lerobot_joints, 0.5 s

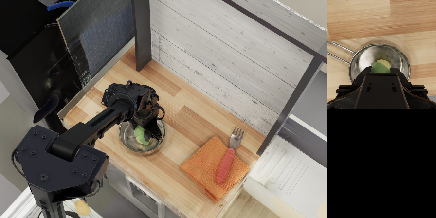R joints 16 11 31 3 45 17, 271 71 37, 0 -1 -100, -9 -100 1, 30. Camera 36 -173 874, 33 26 -91, 63 -78 0
{"j1.pos": 15.6, "j2.pos": 11.2, "j3.pos": 31.1, "j4.pos": 3.1, "j5.pos": 45.5, "j6.pos": 17.2, "grip.pos": 54}

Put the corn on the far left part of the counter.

{"j1.pos": 16.2, "j2.pos": 12.4, "j3.pos": 14.8, "j4.pos": 2.7, "j5.pos": 61.3, "j6.pos": 18.2, "grip.pos": 0}
